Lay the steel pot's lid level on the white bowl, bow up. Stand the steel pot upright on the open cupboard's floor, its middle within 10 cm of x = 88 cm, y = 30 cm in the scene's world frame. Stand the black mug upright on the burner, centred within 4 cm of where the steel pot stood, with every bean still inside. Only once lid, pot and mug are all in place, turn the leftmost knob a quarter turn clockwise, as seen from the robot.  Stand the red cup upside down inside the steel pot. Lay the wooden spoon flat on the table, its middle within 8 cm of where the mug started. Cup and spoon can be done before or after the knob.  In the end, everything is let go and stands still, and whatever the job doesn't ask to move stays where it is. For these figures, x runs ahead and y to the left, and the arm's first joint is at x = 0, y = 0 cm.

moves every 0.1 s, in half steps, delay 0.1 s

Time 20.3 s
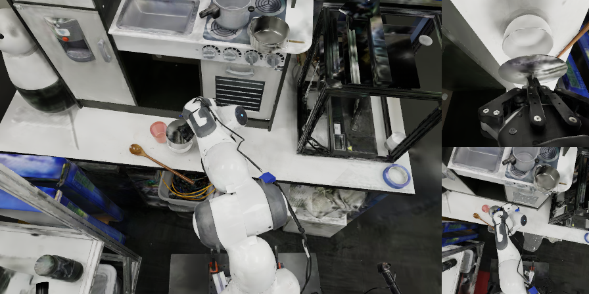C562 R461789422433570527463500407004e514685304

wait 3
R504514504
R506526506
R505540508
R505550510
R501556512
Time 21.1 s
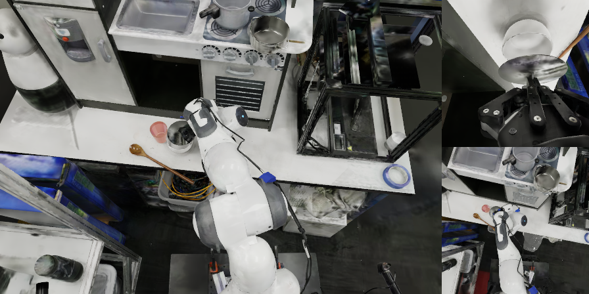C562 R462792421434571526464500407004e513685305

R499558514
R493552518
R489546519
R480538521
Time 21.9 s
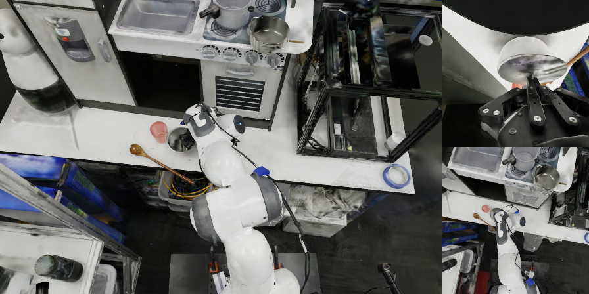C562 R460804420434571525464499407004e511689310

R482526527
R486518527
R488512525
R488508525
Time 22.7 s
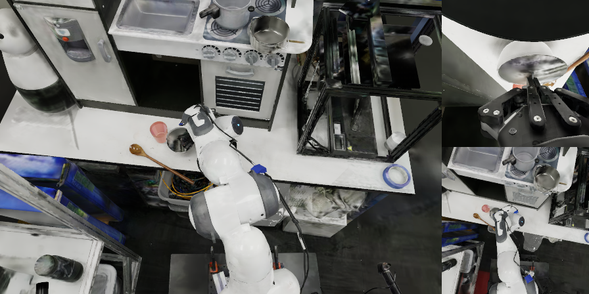C562 R458806422434570526464500407004e510691312

R495506514
R499506508
R502506502
R502504500
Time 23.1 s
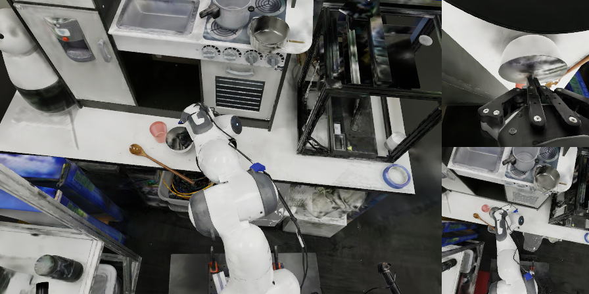C562 R458807424433570526463500407004e510692313

R502502496
R502502496
R502502496
R502502496
R502502496
R502502496
R502502496
R502502496
R502502496
R502502496
R502502496
R502502496
R502502496
R502502496
R502500496500500500528
R502500496500500500528
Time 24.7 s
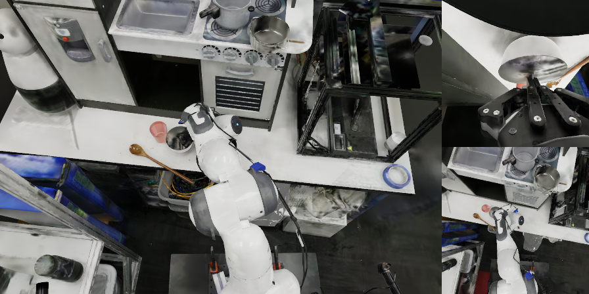C562 R458807424433570526463500407005e510692313

R502500496500500500526
R500494500502500500516
R498494502502498500506
R498492502
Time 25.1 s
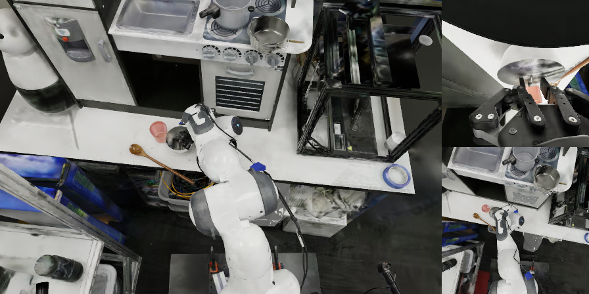C562 R458808423434570526463500407032e510692313

R496476500
R496460498
R498424494500502502500
R499392488
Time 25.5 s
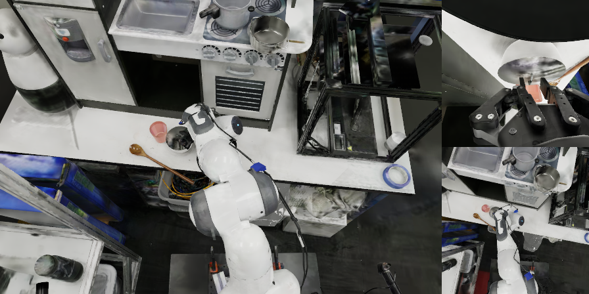C562 R458805424433569527463501407032e511690311

R511358481498510500500
R524336472496516500500
R543328467494528500500
R557330466494536498500
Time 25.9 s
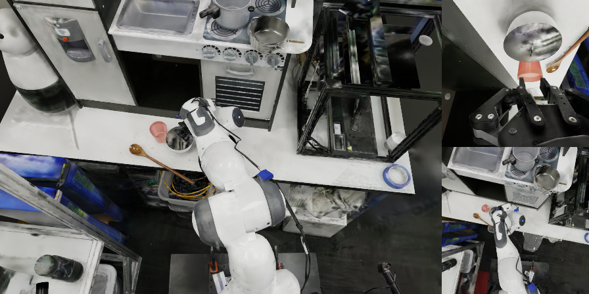C562 R461784425435569532457501410032e514684302

R565336465494542498500
R569342463492546497500
R571346465492548499500
R571348467492550499500
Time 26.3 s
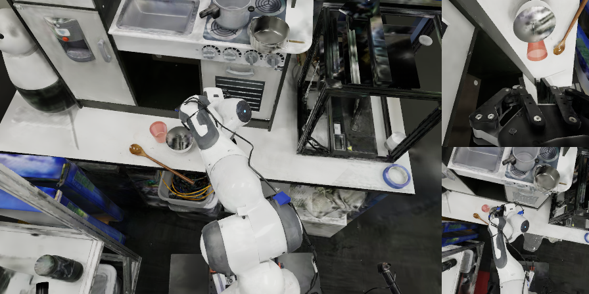C562 R471760423444570544439501421032e520676286

R572348469494550502500
R572350471494550502500
R574350473494550502500
R578352476494552502500
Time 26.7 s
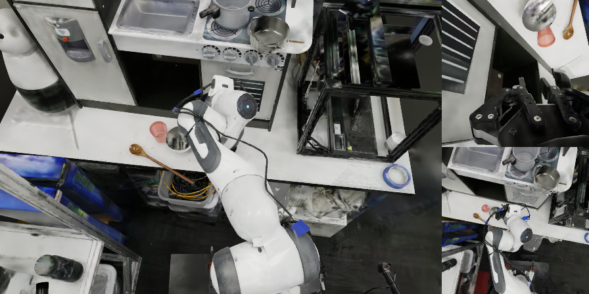C562 R482736421456571555422500438032e525673271

R576354477494552502500
R574354477494550502500
R574352481492550501500
R575350485492550501500
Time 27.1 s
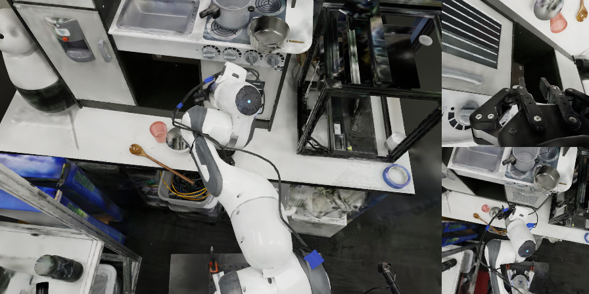C562 R493714418471571564409501459032e527672261

R577350490492552501500
R577352492490552499500
R580358506490552499500
R583362520492550499500
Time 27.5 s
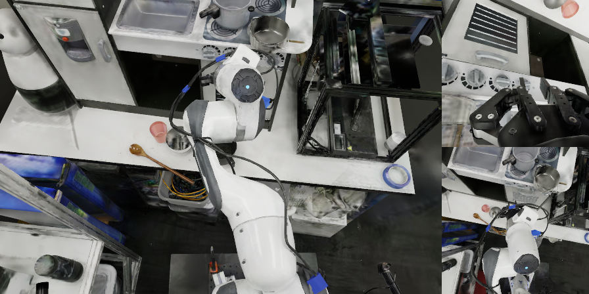C562 R504692416487572568402501481032e526672257

R585380550492544501500
R585398578494540502500
R580430608494532502500
R575454628494526502500
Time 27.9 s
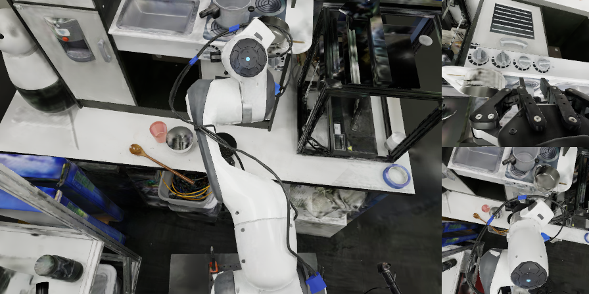C562 R515675421499572569400501499032e525673265

R564478637494518502500
R558490637494514502500
R546496616494510502500
R537494595496508500500
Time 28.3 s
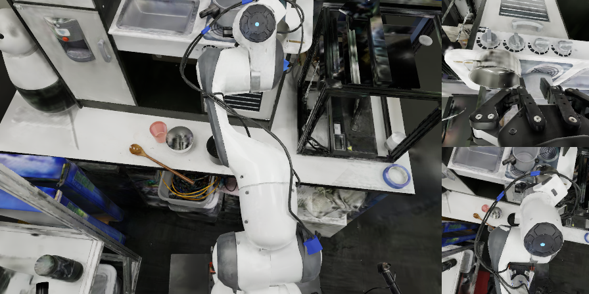C562 R523674438502573568400500504032e526675282

R526490560496506500500
R518488533496506500500
R513488513496506498500
R512488505496506498500
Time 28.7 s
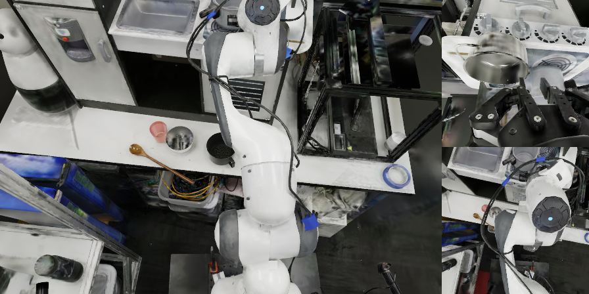C562 R525674446502573568400499505032e527678292

R510492501496504498500
R510496501496504498500
R508498503
R506498504
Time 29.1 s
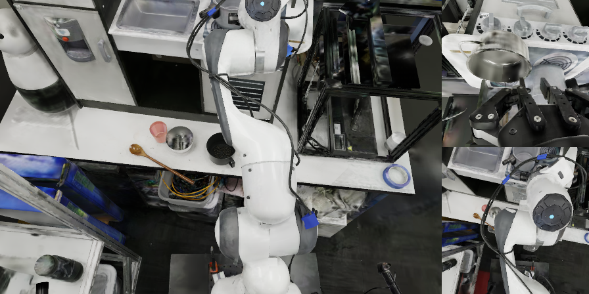C562 R526673445504574567400500505032e527678294

R502500504
hold
hold
R496500498
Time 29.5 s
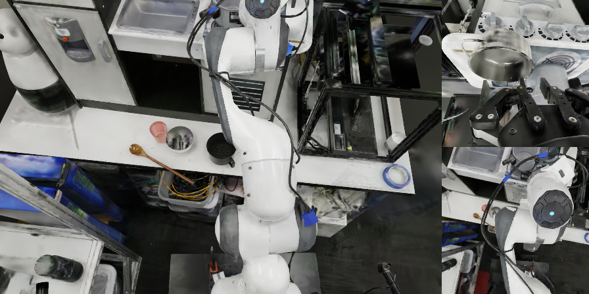C562 R527673446505574567400500506032e527679295

R496498496
R498500496
hold
hold
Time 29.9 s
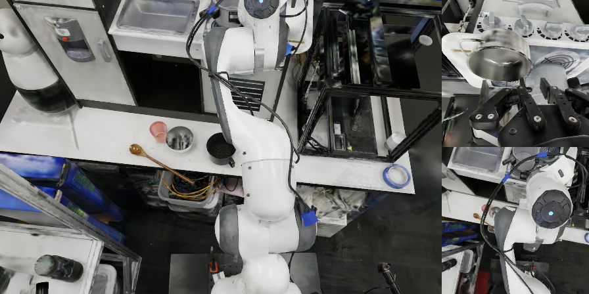C562 R526673446504574567400500506032e527679295

hold
hold
hold
hold
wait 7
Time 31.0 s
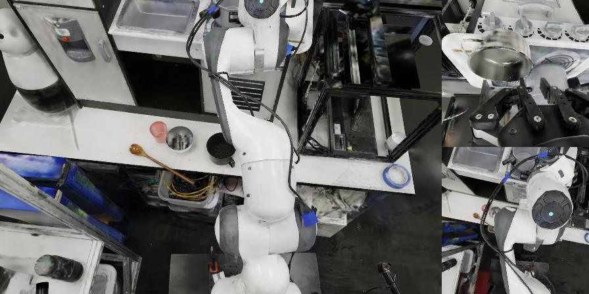C562 R526673446505574567400500507032e527679295

hold
hold
hold
hold
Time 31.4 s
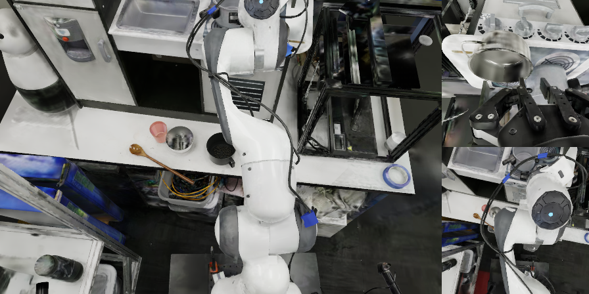C562 R526673445505575566400500507032e527678294

R499512508
R501526512
R501544518
R500552524
R501548520
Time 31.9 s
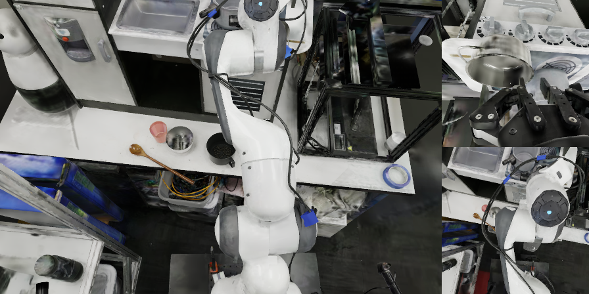C562 R526679447505576565400501507032e527678294

R501540514
R500520506
R500506502
hold
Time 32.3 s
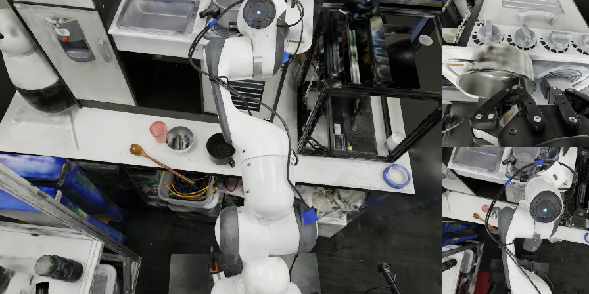C562 R526684448505576565400501506032e527678293

R500494502
R500494504504502502468
R500496504504502502468
R500498504502500502471
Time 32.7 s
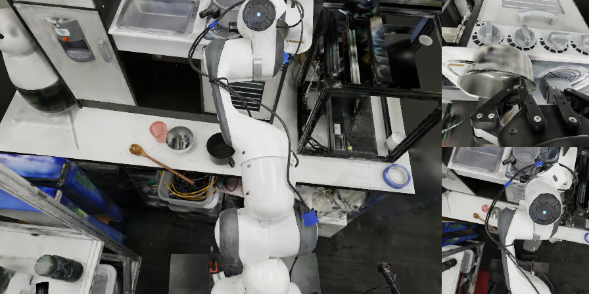C562 R526684448505575566400500507019e527678292

R500500504502500500481
R500500502500500500492
R500500502500500500495
R500500502500500500495
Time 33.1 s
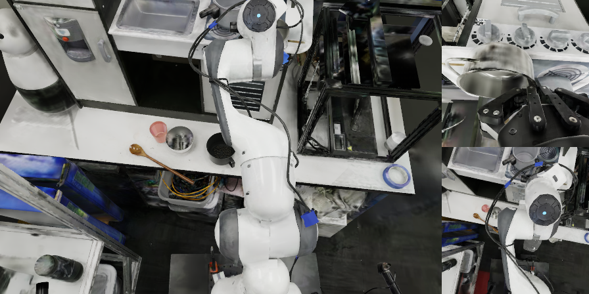C562 R526684448505574567400500507005e527678292

R500500502500500500495
R505484492
R511470485
R516456477
R518444469
R514454473
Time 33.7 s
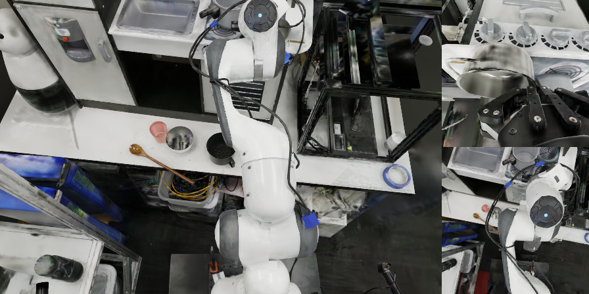C562 R528680447505573568400500508005e527677291

R507468480
R503484490
R500492496
R500494500
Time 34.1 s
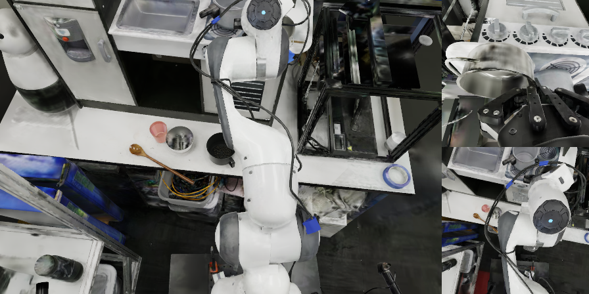C562 R529677444506574567400500508005e527677290

R498494502
R498496506
R497500508
R500502506
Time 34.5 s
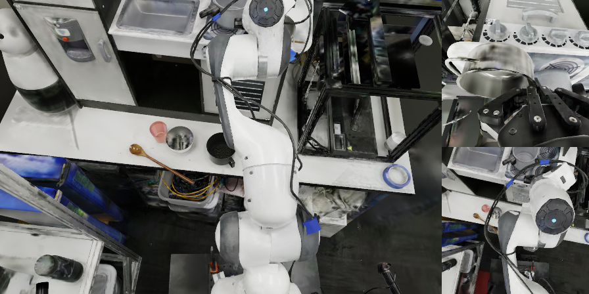C562 R529676444505574567400500507005e527677290

R500502504
hold
hold
hold
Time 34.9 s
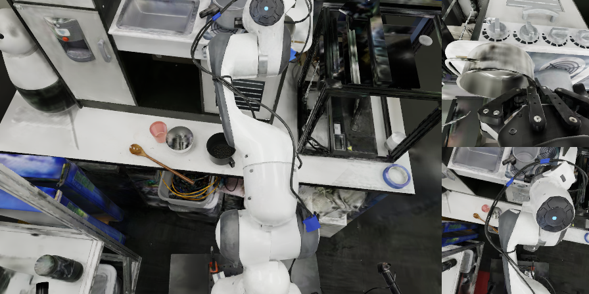C562 R529676445505574567400500507005e527677290

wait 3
R489500485
R478498472500498500495
R454498443500496500495
R436498415500494500495
R412506383500492500495
R396512364500492500495
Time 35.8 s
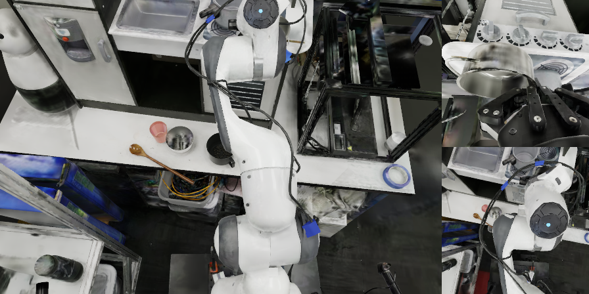C562 R521674438502574567400501503005e526675284

R383540367500492502495
R378568381502492502495
R386604418502494502495
R395632450504494502495
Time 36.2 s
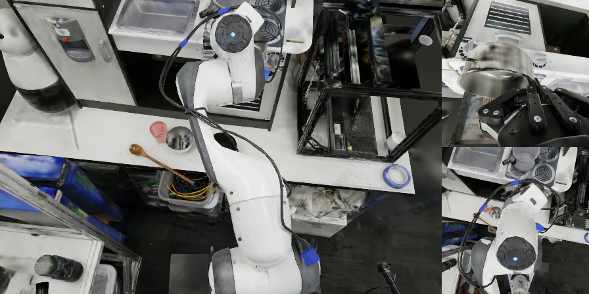C562 R502678422497575566400500495005e523673270

R405650479504496500495
R412656496504496500495
R414652502504496500495
R414646504506496498495
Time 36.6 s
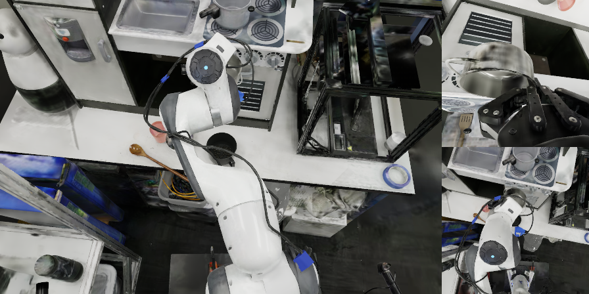C562 R486700421493576564400499490005e522672266

R411642508506496498495
R407642509506496498495
R405642511506496498495
R403640513506494500495
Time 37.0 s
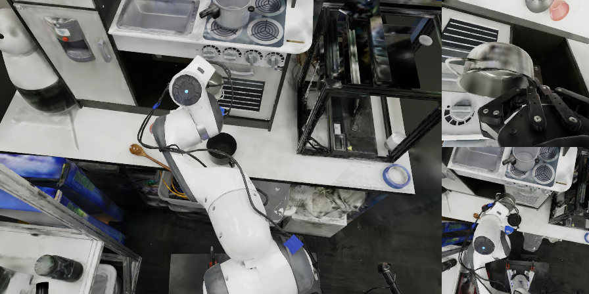C562 R471724422492576564401500487005e520673272

R401640513506492500495
R399640513506492500495
R398640519506492502495
R396640523506492502495
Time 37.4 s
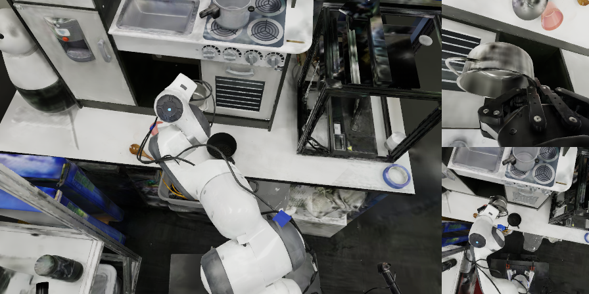C562 R459742424490576564401501484005e518675281

R399638539504490504495
R400634557504490504495
R407622588504490504495
R416614612504490504495
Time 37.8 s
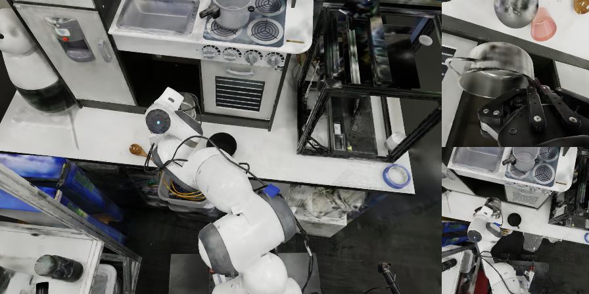C562 R447762430488576564402502480005e516681297

R428602637506492504495
R437590654506492504495
R450576667506492504495
R457564675508490503495
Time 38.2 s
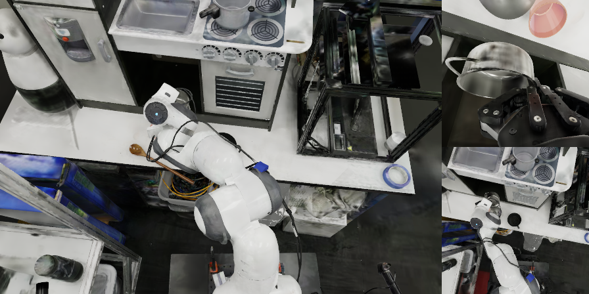C562 R441776449485576563402499478005e512695316

R466562666506492500495
R471564654504494500495
R468570608502494500495
R463574569
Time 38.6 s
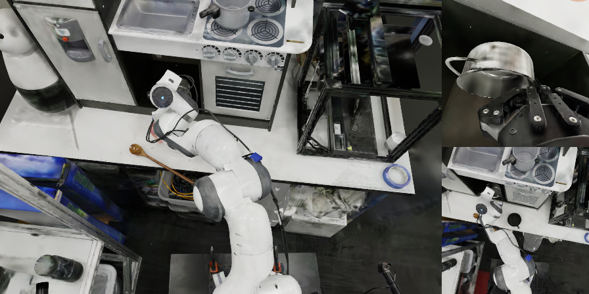C562 R442785470484575564403499476005e510712331

R461564535
R463548513
R466524504
R470506500504496498495
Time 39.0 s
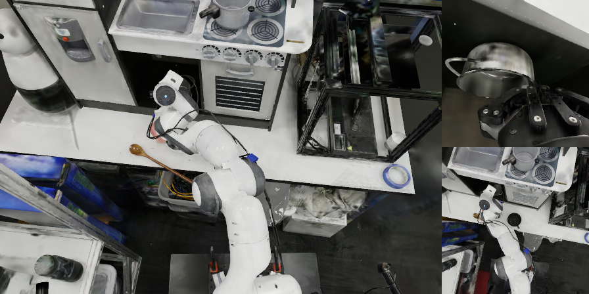C562 R441794475483575564403498475005e509723336

R472506496
R474506494
R474506494
R475506492
